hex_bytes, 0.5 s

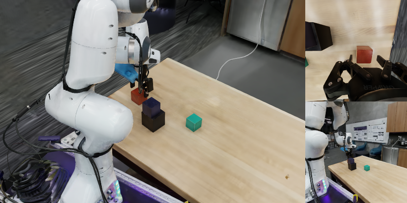R -57 926 1160, 0 100 1, -68 -1 73, 86. Camera 969, 0 64 76, 100 0 0

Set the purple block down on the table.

A5C37C4278087FE80300A
